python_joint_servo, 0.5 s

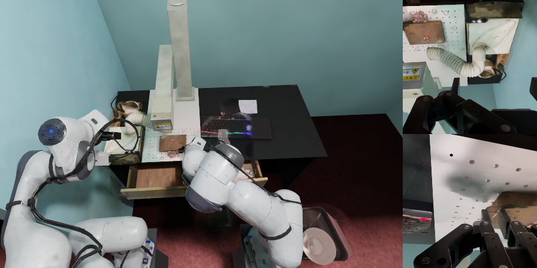R joints 74 44 -32 -134 13 207 29, 525 44 41, 66 14 -74, -21 98 0, 17. L joints 1 -64 7 -159 6 127 4, 354 360 425, 52 3 -85, 1 100 4, 88. Camera -139 -8 1150, 56 -2 -83, -4 -100 0
right.servo_j([1.287, 0.761, -0.564, -2.342, 0.233, 3.605, 0.504])
right.gripper.move(0.017)
left.servo_j([0.019, -1.118, 0.125, -2.782, 0.107, 2.220, 0.076])
left.gripper.move(0.088)

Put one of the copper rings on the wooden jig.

right.servo_j([1.412, 0.825, -0.616, -2.203, 0.297, 3.538, 0.495])
right.gripper.move(0.000)
